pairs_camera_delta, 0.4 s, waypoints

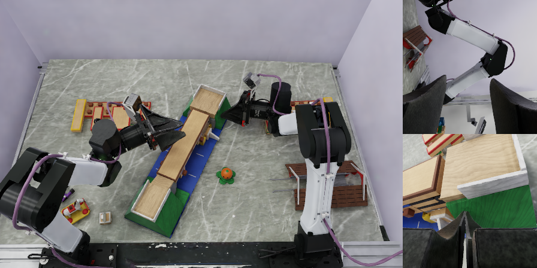R 76 -66 1108, -94 -19 29, 34 -45 82, 0. L -60 -16 882, 88 -43 19, -6 -50 -86, 53. Camera 974, 3 -52 -85

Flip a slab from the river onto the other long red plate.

R: position x=-30 y=-7 z=+4 rotation rx=+1.8 ry=-0.6 rz=-2.3 | L: position x=+0 y=+0 z=+0 grip=+1
